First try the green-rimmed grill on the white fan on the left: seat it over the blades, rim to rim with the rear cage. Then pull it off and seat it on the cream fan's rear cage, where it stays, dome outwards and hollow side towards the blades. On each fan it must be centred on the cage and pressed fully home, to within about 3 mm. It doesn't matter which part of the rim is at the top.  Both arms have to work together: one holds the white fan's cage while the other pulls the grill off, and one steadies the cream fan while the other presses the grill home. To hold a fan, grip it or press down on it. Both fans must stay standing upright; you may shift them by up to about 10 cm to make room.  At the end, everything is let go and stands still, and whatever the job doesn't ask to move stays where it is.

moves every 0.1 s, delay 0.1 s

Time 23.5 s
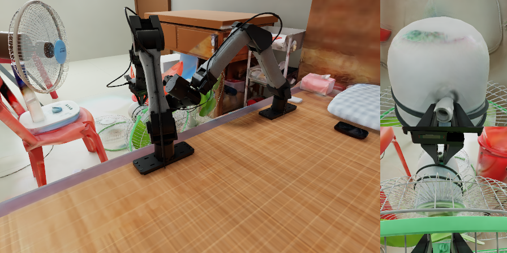C529 R476596476435540565570497572016 L445611507484598514569501572013

R500498499 L501504498
R500498499 L501503498
R500498499 L501503498
L501503498
L501503498
L501503498
L501503498
L501503498
R500501500501501501490 L501502499
R500503500502501502490 L500501500
R499503501503501503490
R499504503504501505490
R499503505505502506490 L501502499
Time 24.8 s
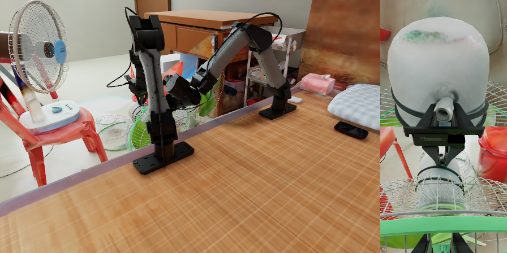C529 R475596476434539564569498572016 L445611507484598514569501572013

R499501506506503507490 L501503499
R498498506507503508490 L502504498
R499495506507503509490 L502505497
R499492505507504510490 L503506496
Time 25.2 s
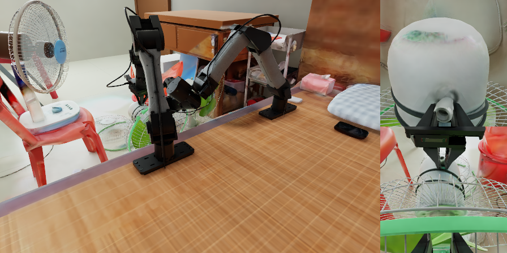C529 R475597476433534566569497572016 L445611508483597515569501572013

R500490506507504511490 L504507494
R499489508506505511490 L506509492
R499487510505505511490 L508511490497500498490
R498488511504506510490 L509512488496500497490
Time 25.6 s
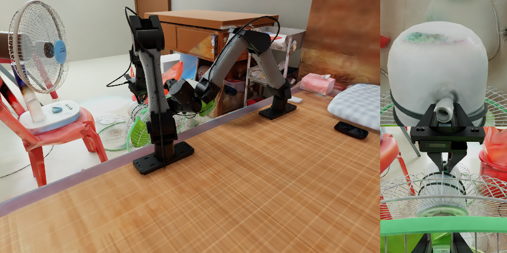C529 R474597476430527566568497573016 L444611509481597518569500572013

R498487513504507509490 L510513488496500497490
R498488514503507509490 L511512487495501497490
R498488514502507509490 L512512487495501496490
R498489515502507508490 L512512487495501496490
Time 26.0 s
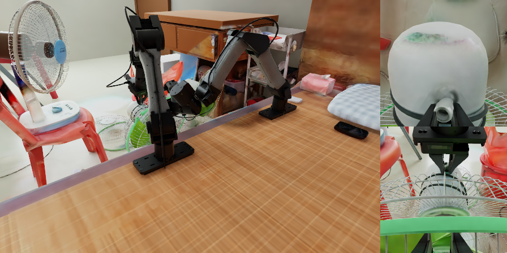C529 R474598476430525567568497573016 L443611509480596519569500573013

R498490515501506508490 L512511487494501496490
R498492514501506507490 L512509488494501496490
R498493514501505506490 L511508489494501495490
R498492513501505505490 L510506490494501496490
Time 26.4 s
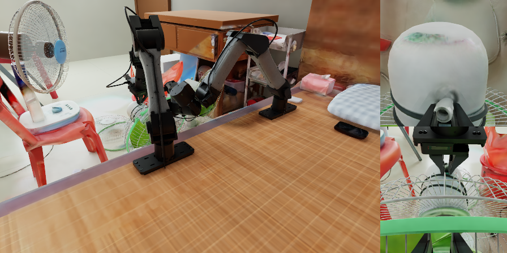C529 R474598476430524567568497573016 L443612509479596520568500573013

R499492512501504505490 L509505490494501496490
R499492512501504505490 L510505490494501495490
R499491512501504505490 L510505491494501496490
R499492512501504505490 L510505491494501496490
R499492512501504505490 L510505490494501496490
R499492512501505505490 L510505490494501495490
R499492512501505505490 L509504491495501496490
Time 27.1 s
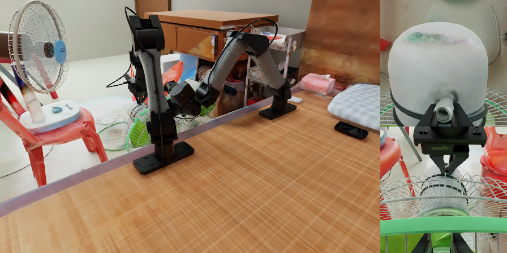C529 R474598476430524567568497573016 L443611509480596519568500573013

R499492511500504504490 L509504491495501496490
R499493511500504504490 L508504491495501496490
R499493510500504504490 L508504490495501496490
R499493509500504504490 L508504490495501496490
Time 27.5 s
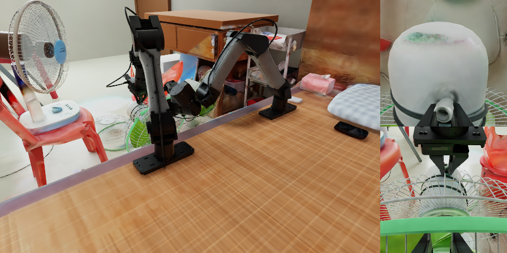C529 R473598476430524567568497573016 L443611510480596519568500573013

R500493509500504504490 L508504489496501496490
R500493509500504504490 L507504489495501497490
R500493508500504504490 L507504489495501497490
R500493509500504504490 L507504490496501497490
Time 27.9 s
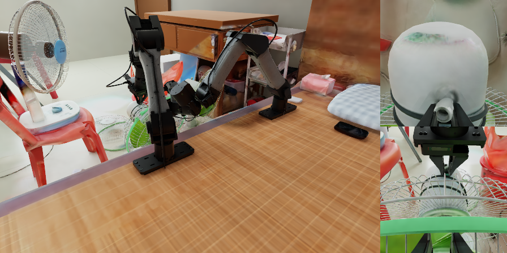C529 R473598476430524567568497573016 L443611510480596519568500573013

R500493508500504504490 L506504490496501497490
R500493508500504504490 L506504490496501497490
R499493508500504504490 L506504490496501497490
R499493509500504504490 L506504490496501497490
R499493508500504504490 L506504490496501497490
R500493508500504504490 L506504490496501497490
R500493509500504504490 L506504490496501497490
R500493509500504504490 L506504491496501497490
R500493508500504504490 L506504491496501497490
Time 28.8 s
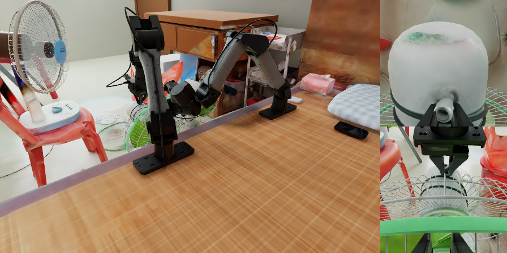C529 R473598476429523567568497573016 L443611510480596519568500573013

R499493508500504503490 L506504491496501497490
R499493508500504503490 L506504491496501497490
R499493508500504503490 L506504491496501498490
R500493508500504503490 L506503491496501498490
R500493508500504503490 L505503491496501498490
R498493507499503502490 L504505494498500499490
R496493506497502500490 L503506497500500500490
R494491508497502499490 L503507497
R492489510497502498490 L503507497
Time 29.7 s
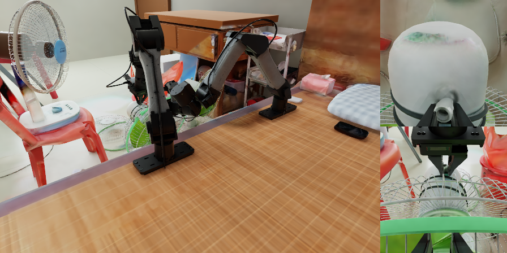C529 R473598477430524567569499572016 L443612510480596519568500573013

R493487509498502498490 L504509496
R494486509498502500490 L505510495
R495486509 L505511495
R495485509499502502490 L505511496
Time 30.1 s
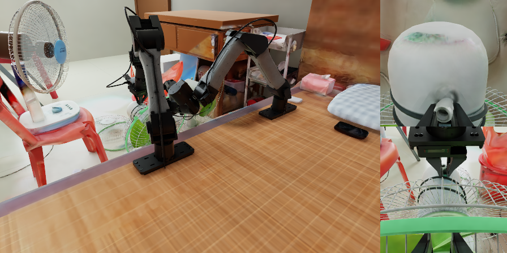C529 R472598478431525568570498572016 L443612510480596520568499573013

R494485510499502502490 L506512495
R493485511499503503490 L506513495
R493486511499503503490 L506513495
R493487512499503503490 L506513495
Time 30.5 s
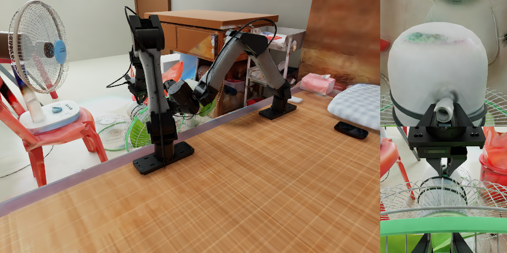C529 R472598478431525567569498572016 L443611509479596521568499573013

R494489511499503503490 L506513496
R494491511499503503490 L505512496
R494492510499503503490 L504511497
R494494509499502502490 L503509498
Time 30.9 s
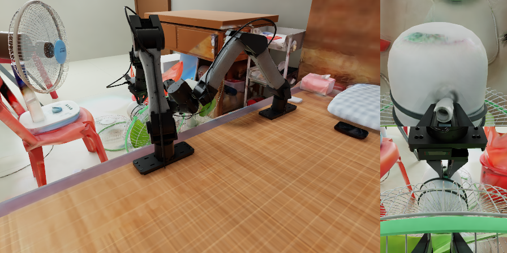C529 R471597478430526567569498572016 L443611509479596521568499573013

R495494507 L502507499
R496494506499501501490 L502506499
R496494506 L502507499
R496494506 L502507499
R496494505 L502507498
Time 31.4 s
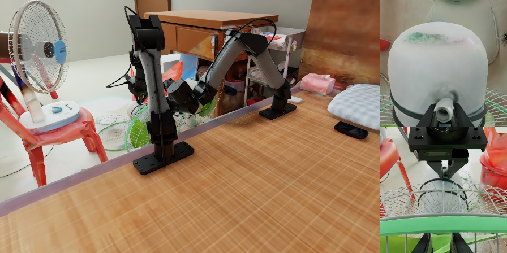C529 R471597479430525567569498572016 L443611509479596520568499573013

R496494505 L502506498
R496494505 L502506498
R497494505 L502506498
R496494505 L502506498
R496494505 L502507498
R496494505 L502507498
R497494505 L502506498
R496494505 L502506498
R497494505 L502506498
R497494505 L502506498
R499499500500500499490 L500503500500500500490
R501504496500499498490 L497500503501500501490
R502506494500498497490 L496500504502499502490
R503509493500497496490 L494499506503499502490
R505510490500497496490 L494499506503499502490
R507512488500497496490 L494499506503499502490
R511512485500497496490 L495499506503499502490
R514513483500497496490 L495499506503500502490
R518512480500498497490 L496500505502500502490
R521512479 L497500504
R521512480500499498490 L498500504
R522512479 L498500503501500501490
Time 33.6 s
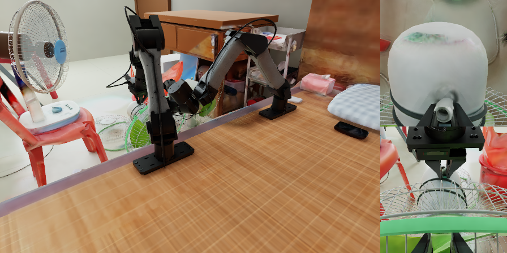C529 R472597478431525568570499571016 L443611509480596520568499573013

R521511479501498497490 L498500502
R520510480501498496490 L498500502
R520510479501497495490 L498500501500499501490
R517511481500496494490 L499501500
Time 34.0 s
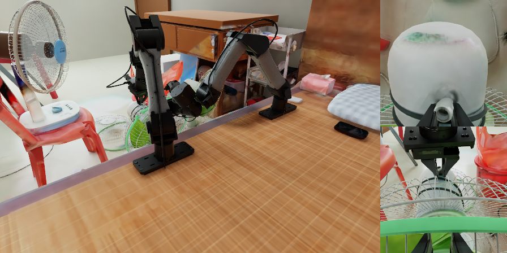C529 R476597475433520571573501568016 L443612509480596520568499573013

R513513483499495493490
R511514484499494493490
R511514485499494492490
R510514486499494492490
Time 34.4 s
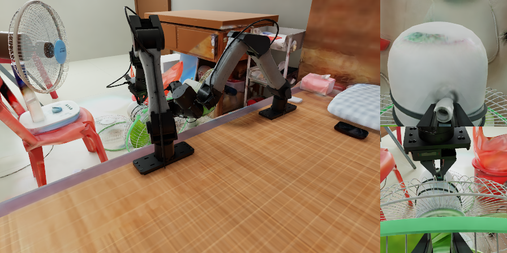C529 R477596475433520572573502568016 L443612509480596520568499573013

R510514486499494492490
R510514486499494492490
R509515487499494492490
R507515490500494491490
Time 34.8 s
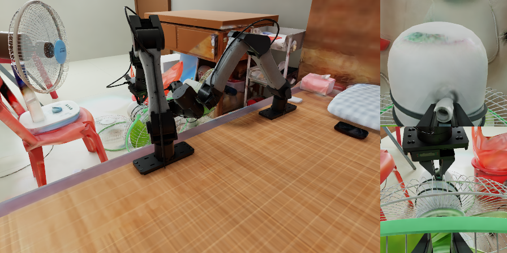C529 R478596474433519572574505567016 L443612509480596520568499573013

R506515491501494490490
R505517494503494489490
R505523496504494487490
R504526498505495486490
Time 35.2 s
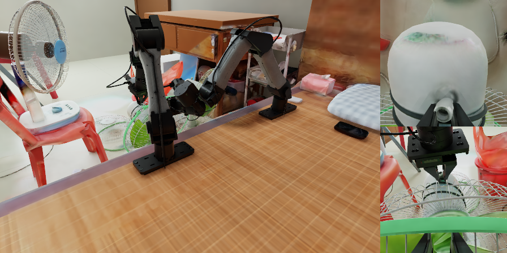C529 R479594473432519571573509568016 L443612509480596520568499573013

R503523497504495487490
R502518498504496490490
R501515498503497493490
R501511499502499495490
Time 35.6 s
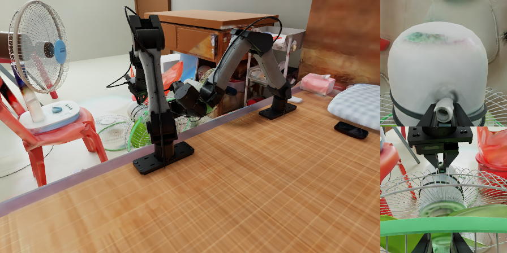C529 R479597472431524568571502571016 L443612509480596520568499573013

R501509500502500497490
R501508500
R500504500
hold
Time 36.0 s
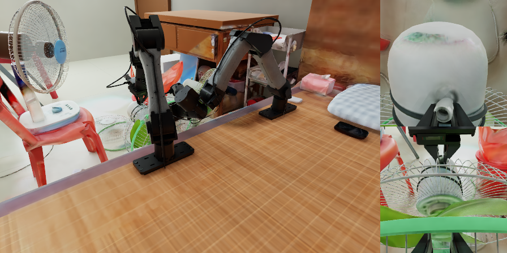C529 R480600472431525568570498571016 L443612509480596520568499573013

R499497500
R499496500
R499496500
R499496500
R499497500
R499497500
R499497500
R499497500
R499497500
R500498501
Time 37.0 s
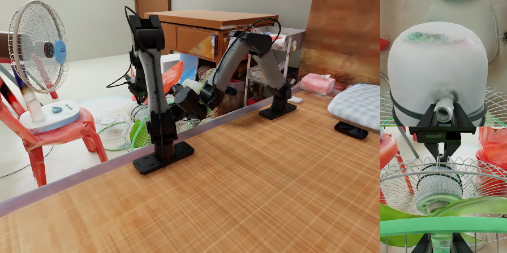C529 R479600472431525568570498571016 L443612509480596520568499573013

hold
hold
hold
hold
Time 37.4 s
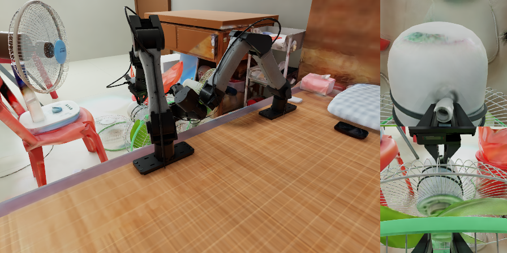C529 R479599472431525569570498571016 L443612509480596520568499573013

hold
R510495511498499498490 L499500500500500500538
R519490521496498496490 L500500500500500500538
R519490520496498495490 L497499503501500501527
R519483522494497496490 L487484522510499507540
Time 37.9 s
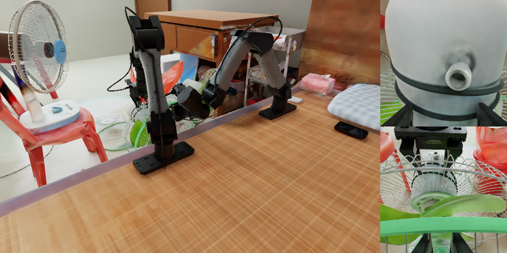C529 R484599475432527569570495571016 L448615501489599508569502573049

R520481524492496496490 L483477529514499509540
R527484528492495494490 L483472532516499510529
R529486531492495492490 L483462533517499511509
R528489531492495492490 L485452534518499511505
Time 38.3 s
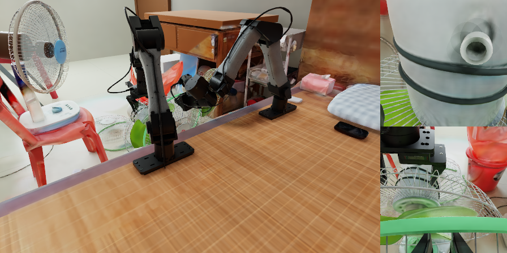C529 R491593484432532566570498572016 L450615498491600503569504572097

R527492529492494491490 L485443535520499512500
R528496530493493491490 L487437542523499511500
R519500518495494492490 L484443545524499512500
R520501518495493492490 L487447547524499510500
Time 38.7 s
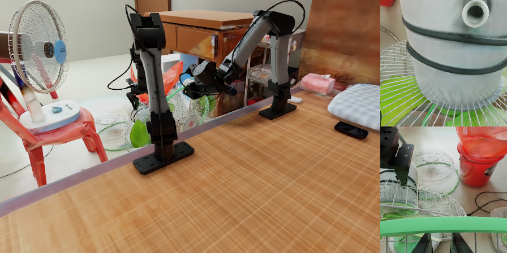C529 R500588495434539564569499572016 L451608497491600502569505572097

R521501520495493492490 L490450545524499509500
R527500526494492492490 L496452552526498506500
R529498532494493493490 L501454559529498504500
R519500519495493495490 L496457558529498505500
